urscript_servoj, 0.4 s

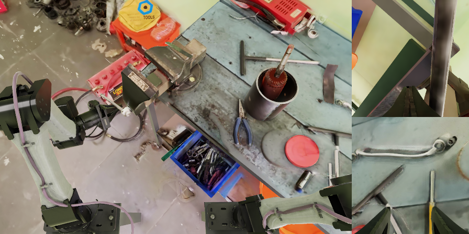R joints -78 108 84 -43 -21 -18, 153 -648 146, 43 -27 -86, -78 -59 -21, 40. L joints 13 138 38 59 60 -92, 375 166 -26, 56 -76 -33, 66 16 73, 0. Camera 9 -47 816, 36 1 -93, -1 -100 -1
servoj([-1.3606, 1.8924, 1.4729, -0.7577, -0.3735, -0.3099]) # right
rq_move(142) # right
servoj([0.2223, 2.4136, 0.6628, 1.0323, 1.0454, -1.6030]) # left
rq_move(255) # left

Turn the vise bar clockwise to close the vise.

servoj([-1.4301, 1.9727, 1.5730, -0.9092, -0.2458, -0.2776]) # right
servoj([0.2786, 2.2457, 0.7163, 1.0827, 1.2336, -1.6795]) # left
